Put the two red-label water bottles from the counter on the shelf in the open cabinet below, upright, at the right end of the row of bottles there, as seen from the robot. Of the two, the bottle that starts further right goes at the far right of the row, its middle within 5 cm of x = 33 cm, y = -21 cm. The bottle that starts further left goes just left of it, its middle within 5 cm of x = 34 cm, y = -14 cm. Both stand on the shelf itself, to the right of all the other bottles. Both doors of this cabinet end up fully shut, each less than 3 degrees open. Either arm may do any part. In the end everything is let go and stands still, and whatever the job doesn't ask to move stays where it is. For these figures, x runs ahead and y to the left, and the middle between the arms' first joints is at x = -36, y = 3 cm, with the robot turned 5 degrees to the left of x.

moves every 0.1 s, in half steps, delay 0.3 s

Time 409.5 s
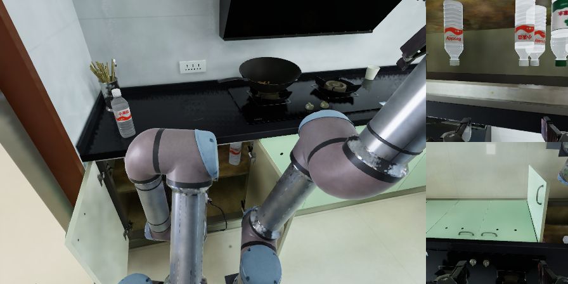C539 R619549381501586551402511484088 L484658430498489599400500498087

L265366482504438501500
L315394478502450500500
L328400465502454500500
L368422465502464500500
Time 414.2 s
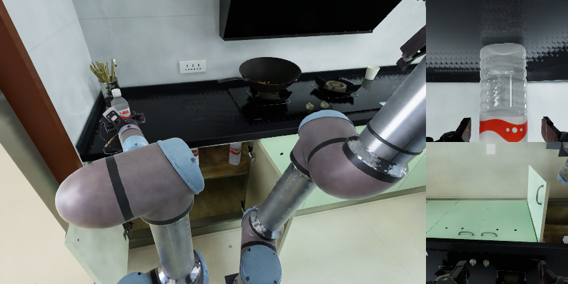C539 R619549381501586551402511484088 L406625453453512587412500452087

L496500509498500500460
L497500505
L500500502500500500460
L500500502500500500460
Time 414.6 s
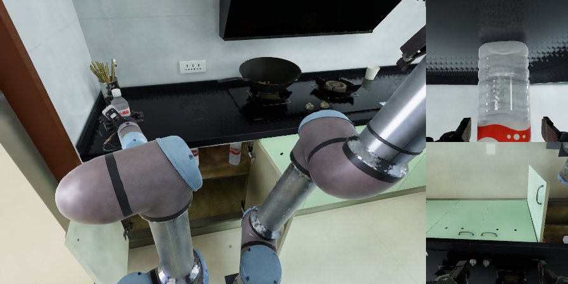C539 R619549381501586551402511484088 L405625456453514587412500452078

L500488502500500500460
L500476502500500500460
L500464500500500500460
L500452498
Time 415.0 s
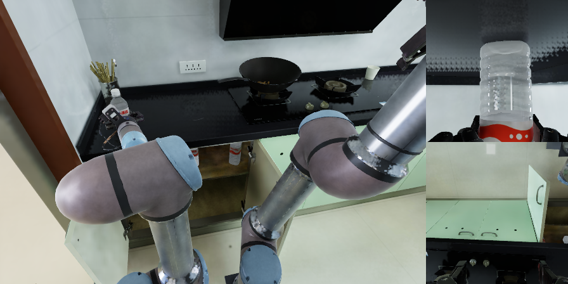C539 R619549381501586551402511484088 L404625456453514587412500452062

L502452498
L502462498
L502472498
L502482498
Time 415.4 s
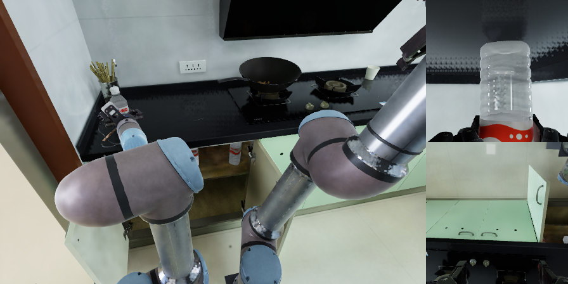C539 R619549381501586551402511484088 L404623456453515587412500452061

L500488498
L500490498
L500492498
L500492498
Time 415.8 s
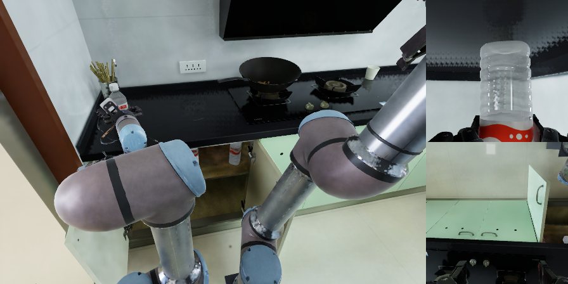C539 R619549381501586551402511484088 L404620456453515587412500452061

L500494498
hold
hold
hold
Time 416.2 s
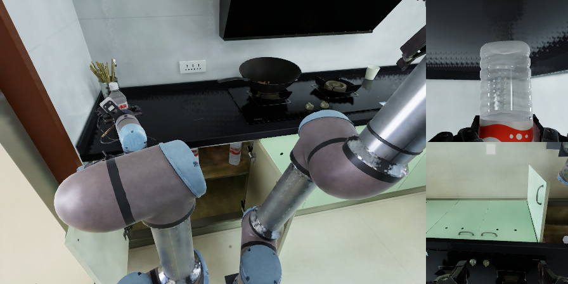C539 R619549381501586551402511484088 L404619456453514587412500452061

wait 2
L512502502
L548504506500504500490
L602504511500512500490
L667506514500520500490
L729506508498526500490
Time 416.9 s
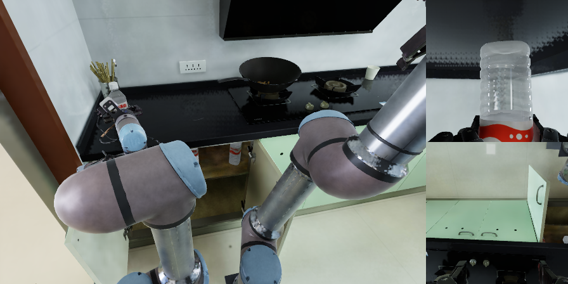C539 R619549381501586551402511484088 L405618456453514587412500452061

L783506495498534500490
L731506490498526500490
L757506471498530498490
L776508448500534498490
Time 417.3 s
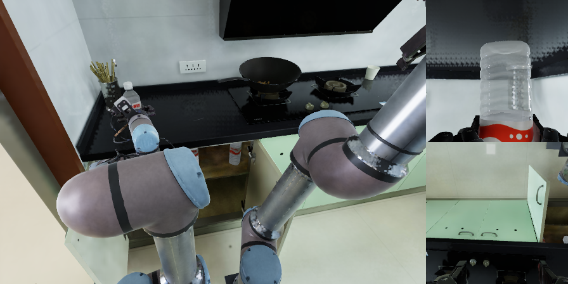C539 R619549381501586551402511484088 L422618458459514590409500459061

L722506454500528498490
L745506430500532500490
L754504407500534500490
L702504421500526500490
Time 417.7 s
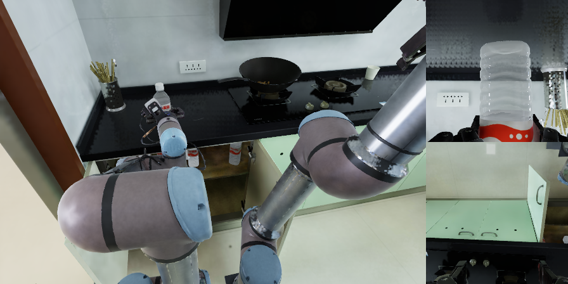C539 R619549381501586551402511484088 L453619455471514595404500471061

L708504402500528500490
L700506390500528500490
L692506382500530500490
L670506386500526500490
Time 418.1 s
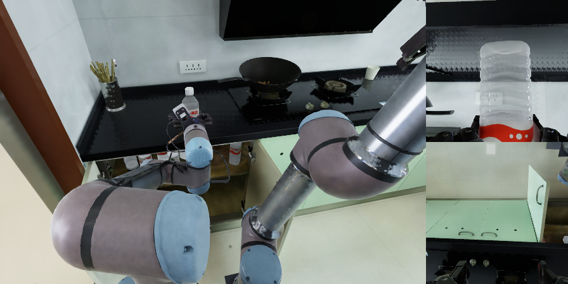C539 R619549381501586551402511484088 L485619445485514598401500485061

L629504408500522500490
L583504435500514500490
L547502461500508500490
L525502479
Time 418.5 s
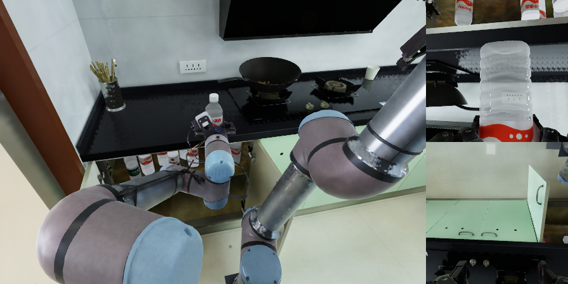C539 R619549381501586551402511484088 L505620434495514599400500495061

L512502490
L505502495
L503502496
hold
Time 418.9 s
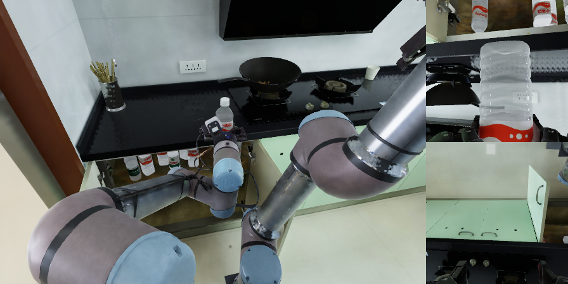C539 R619549381501586551402511484088 L512620428500514599400500500061

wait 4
L501506504
L503524513500502500490
L507550526500504500490
L510586541498508500490
L512620549498512500490
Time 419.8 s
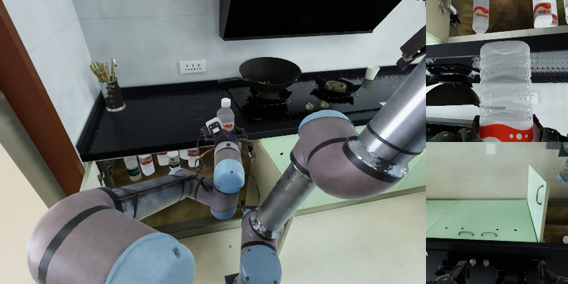C539 R619549381501586551402511484088 L513620427500514599400500500061

L511650555498514500490
L508674553500518502490
L501692545500518502490
L496702532500520502490
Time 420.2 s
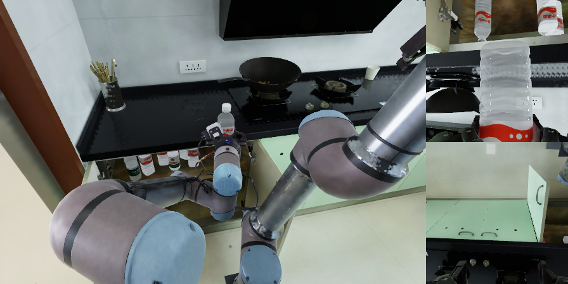C539 R619549381501586551402511484088 L514629431503514599400500503061

L491706516500522500490
L486702497500522500490
L484690480500522500490
L481674463500522500490
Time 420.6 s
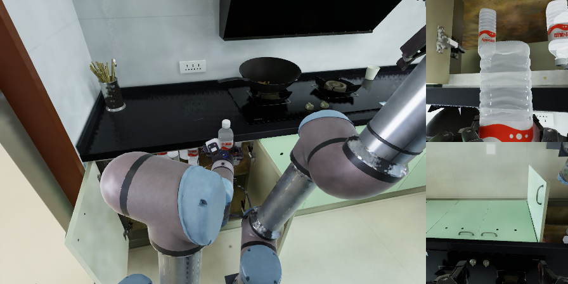C539 R619549381501586551402511484088 L515654437511514598401500511061

L481654453500520500490
L484632448500518500490
L487608446500516500490
L489584453500512500490
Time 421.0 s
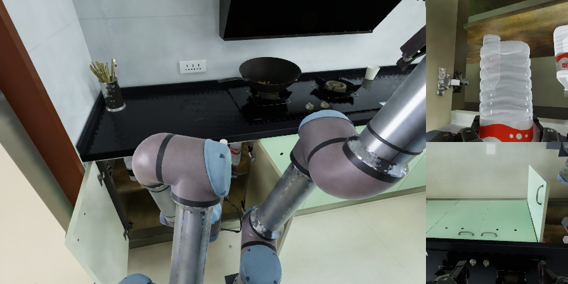C539 R619549381501586551402511484088 L513674436519514597402500519061

L494560462500510500490
L495538474500506500490
L497522485
L497512493
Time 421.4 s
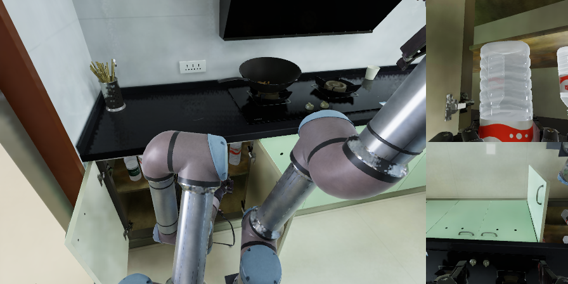C539 R619549381501586551402511484088 L511688430526514596403500526061

L498506498
L500504500
hold
hold
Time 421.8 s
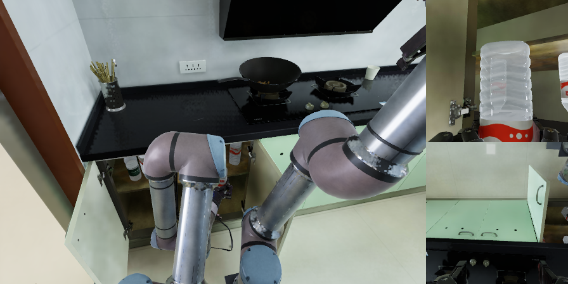C539 R619549381501586551402511484088 L511691427527514595404500528061

hold
hold
hold
L502502511
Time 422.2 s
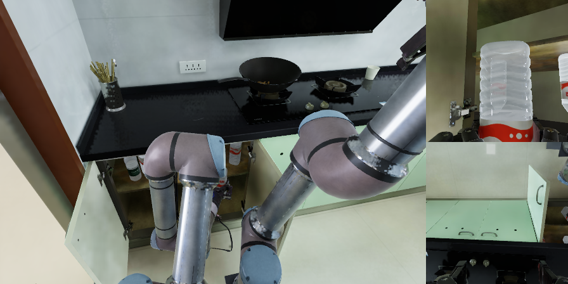C539 R619549381501586551402511484088 L511692427528514595404500528061

L506514540500502500490
L511528586500504500490
L515542636500508500490
L517552685500510500490
L513554723500514500490
L508552749500514500490
L505538697500512500490
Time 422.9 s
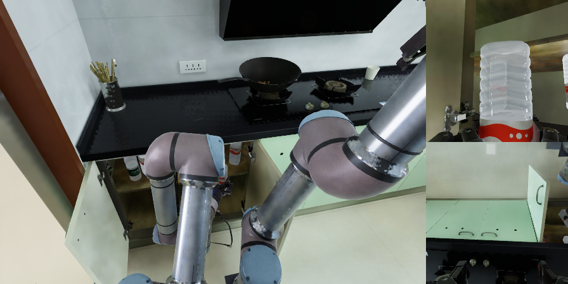C539 R619549381501586551402511484088 L512694436529514595404500529061

L498532700500512500490
L493524693500512500490
L487518691500512500490
L485512674500510500490
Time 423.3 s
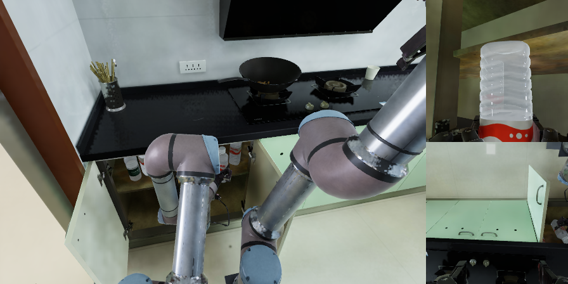C539 R619549381501586551402511484088 L514701463534514593406500535061

L486506636500508500490
L490502590
L493500552
L497500526
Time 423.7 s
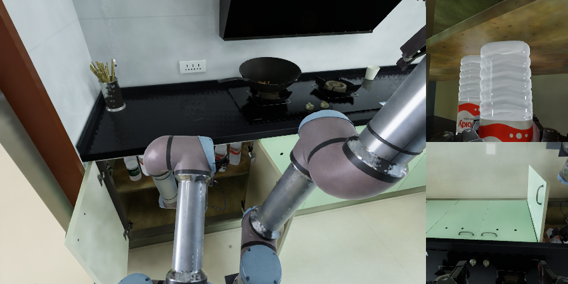C539 R619549381501586551402511484088 L513703485539514591408500539061

L498500512
L499502504
hold
hold
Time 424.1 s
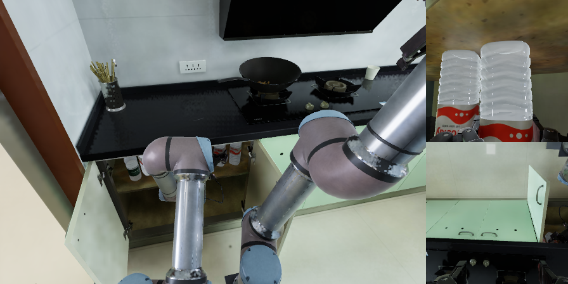C539 R619549381501586551402511484088 L512703494540514591409500541061

L501500496
L501500496
hold
hold
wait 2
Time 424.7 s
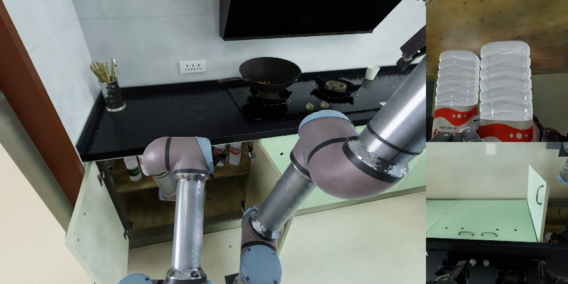C539 R619549381501586551402511484088 L512703494540514590409500541061

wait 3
L500500502
L500502500
L500504500
L500506500
L500508500
L500508500500500500526
L500508500500500500526
L500508500500500500526
L500506500500500500526
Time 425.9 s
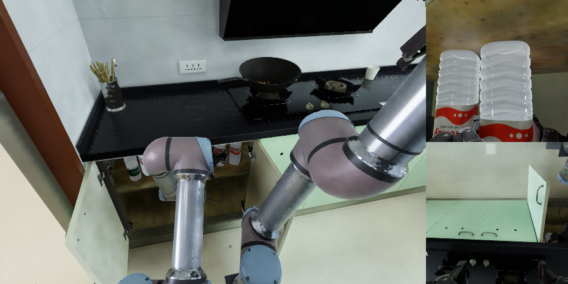C539 R619549381501586551402511484088 L512703494540514591409500541061

L500506500500500500525
L500508498498500500511
L500506498
hold
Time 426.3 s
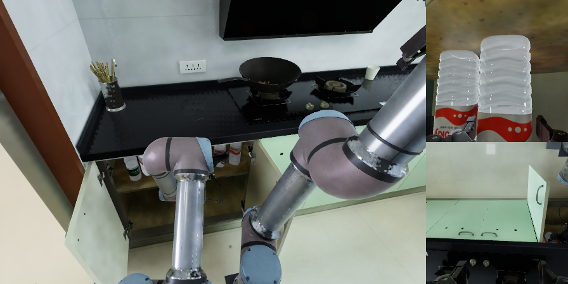C539 R619549381501586551402511484088 L512703494540513591409500541082

hold
hold
hold
hold
hold
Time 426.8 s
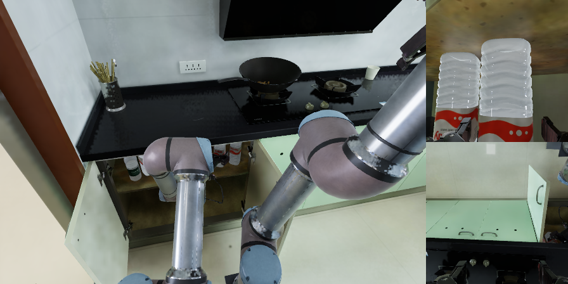C539 R619549381501586551402511484088 L512704494540514591409500541087

hold
L500496502
L499494496
L492490480498496502500
L483482454494490501500
L473476421489484502500
L463468384485478501500
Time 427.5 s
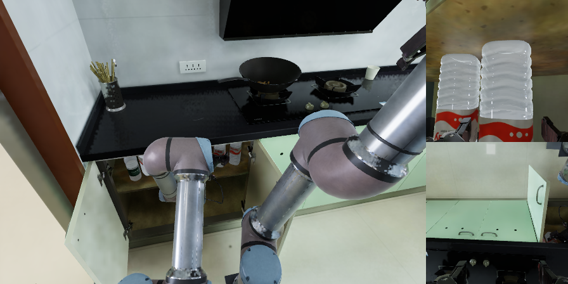C539 R619549381501586551402511484088 L512705493540514590409501541087

L451462349483474503500
L442458317481470502500
L433458288479468504500
L427458267478466506500
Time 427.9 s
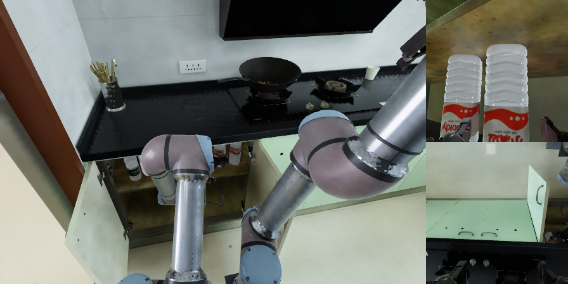C539 R619549381501586551402511484088 L509702485535518592406502535087

L424460254478466506500
L441470308483474505500
L441472308485474505500
L442476315485476505500
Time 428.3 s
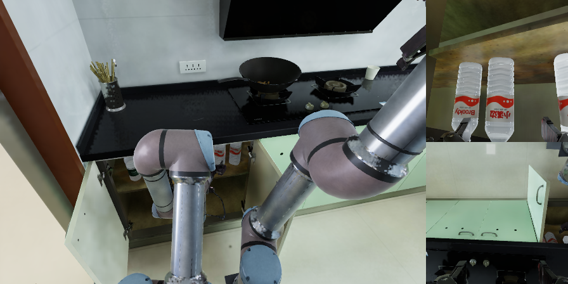C539 R619549381501586551402511484088 L500697458521528594402503521087

L442476317485476505500
L447480332487480505500
L457484369491484504500
L471490412493490503500
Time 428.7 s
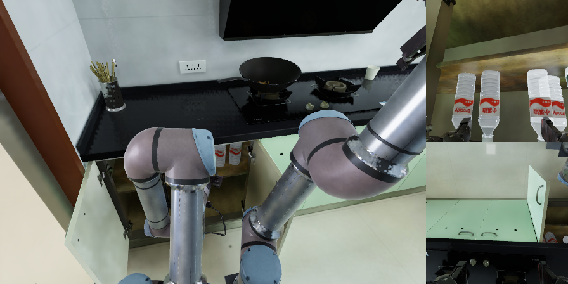C539 R619549381501586551402511484088 L493694435510535593401502510087

L484494448498494502500
L491496474
L497496487
L499496496
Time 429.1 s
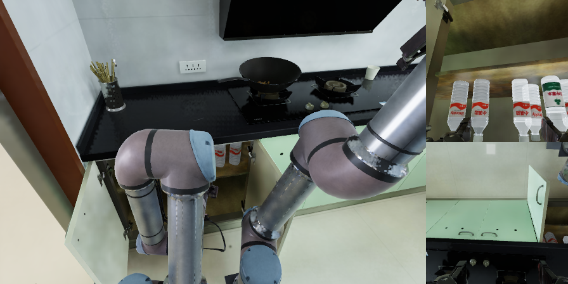C539 R619549381501586551402511484088 L489692421504539592400500504087

L498498498
hold
hold
hold
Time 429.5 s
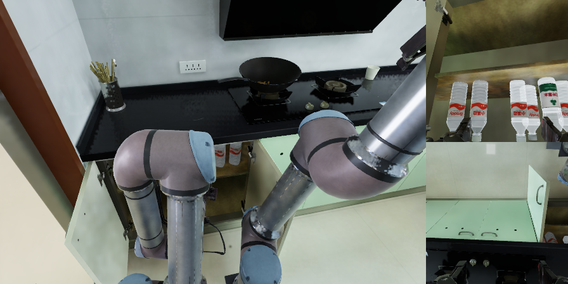C539 R619549381501586551402511484088 L488692418503539592400500503087

hold
hold
hold
hold
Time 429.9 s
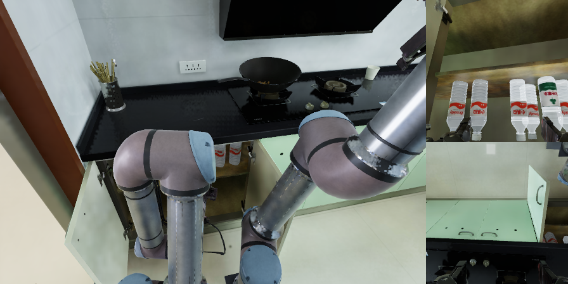C539 R619549381501586551402511484088 L488692418503539592400500503087

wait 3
L497496504
L484490509500498500500
L463482519500496502500
L436468532502492502500
L408456542504488503500
L378442548503486505500
L351428549505482505500
L325416546507480507500
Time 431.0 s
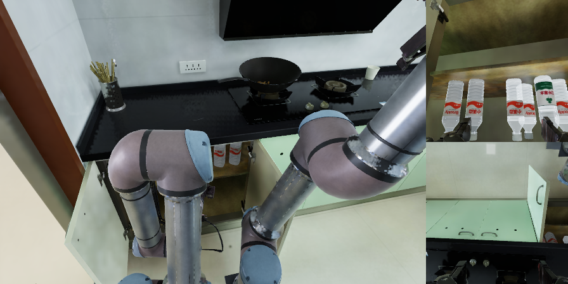C539 R619549381501586551402511484088 L483690421501539592400499501087

L303404537506478509500
L283396523508476510500
L270388506508474512500
L262382484509472514500
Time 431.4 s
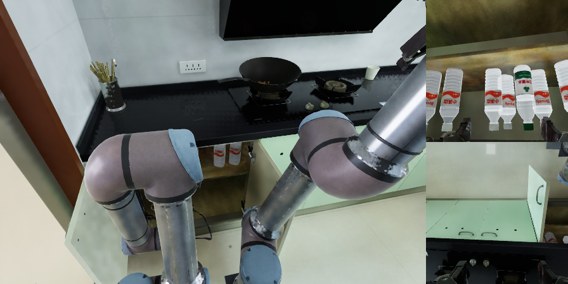C539 R619549381501586551402511484088 L467683426494537593400498495087

L318408479508478512500
L320404463507478514500
L323402447507478514500
L314392429509474518500
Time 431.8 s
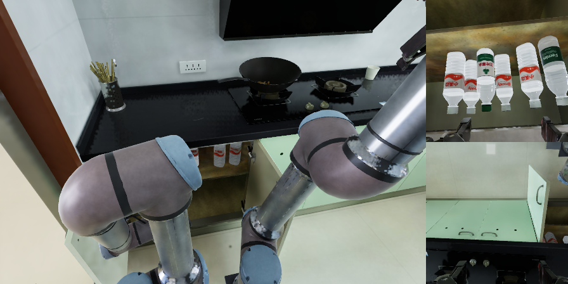C539 R619549381501586551402511484088 L437668428481533592402493483087

L312386412508472520500
L320386400508472522500
L337388391506472522500
L355396389506472522500
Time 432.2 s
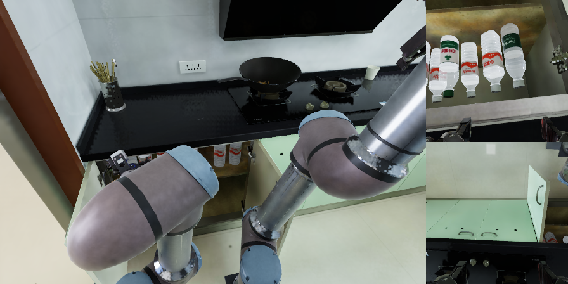C539 R619549381501586551402511484088 L418658423472530591404488474087

L377404391504474521500
L397414397504476521500
L417426409502478519500
L434438421501482516500
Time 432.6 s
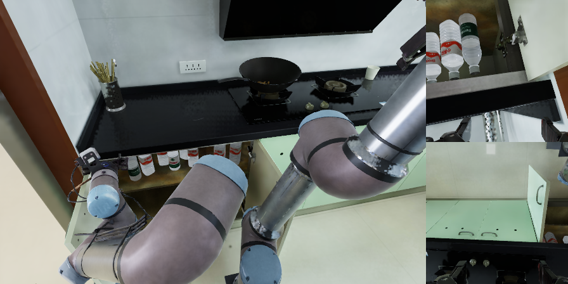C539 R619549381501586551402511484088 L398645410459524588409481463087

L452452437501486515500
L468466455500490510500
L481478472500494508500
L491486484499496504500
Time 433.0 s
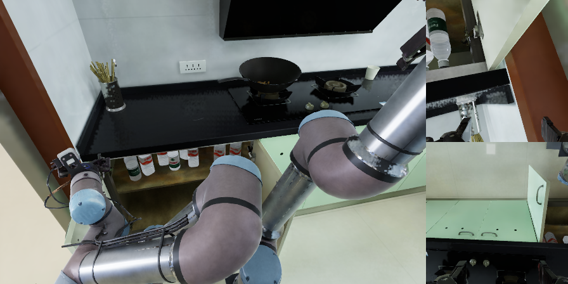C539 R619549381501586551402511484088 L386636399449520584415475454087

L495492493
L499496496
hold
hold
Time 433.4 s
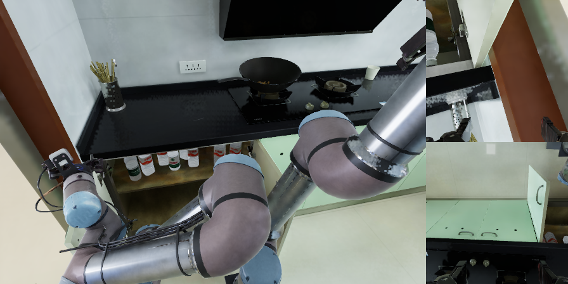C539 R619549381501586551402511484088 L383633395446518582417472452087

hold
hold
hold
R505506503500496502500
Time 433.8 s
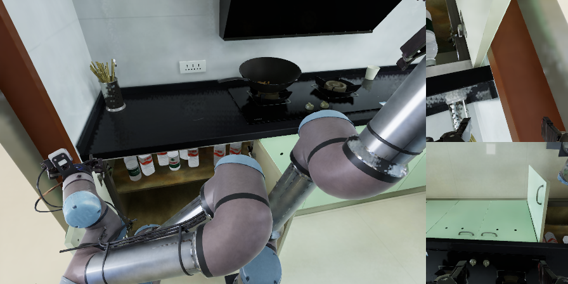C539 R619549381501586551402511484088 L383632394445518582417471451087

R518520510501488504500
R540546523502474511500
R563580540504456519500
R583620562505438526500
R593664586509422535500
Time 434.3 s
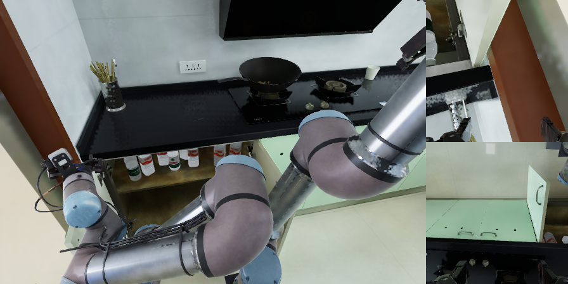C539 R620550381500586551402510483088 L383632394445518582418471451087

R593710615512408541500
R568676598512426533500
R551710619514418540500
R525746638519410545500
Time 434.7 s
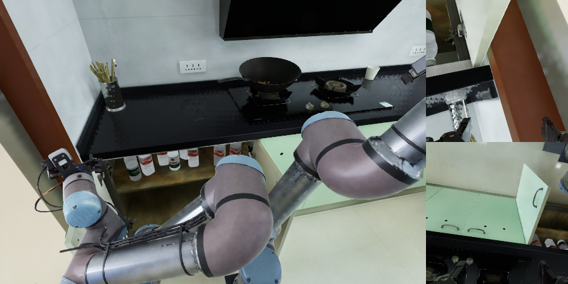C539 R629563388480584550408501461088 L383632394445518582418471451087

R513702615517426538500
R483744633521418545500
R478684600517440534500
R445728617522428543500
